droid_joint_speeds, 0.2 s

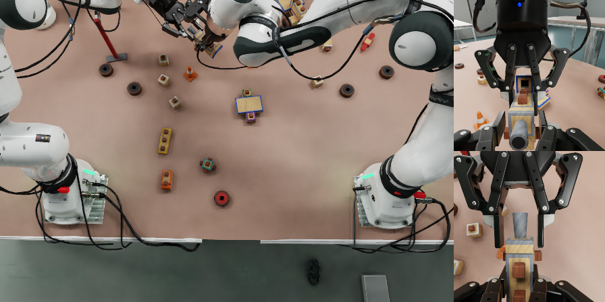R joints 26 30 31 -103 -32 151 24, 429 80 178, 25 32 -91, 79 -62 0, 32. L joints -1 37 -23 -100 -53 100 133, 456 115 195, -57 -74 -35, -79 61 -1, 45. Camera -264 -1 1123, 31 1 -95, 1 -100 0

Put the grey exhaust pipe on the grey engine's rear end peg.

[0.00, 0.00, 0.00, 0.00, 0.00, 0.00, 0.00, 1.00, 0.03, 0.01, 0.03, 0.06, 0.03, -0.07, -0.02, 0.50]
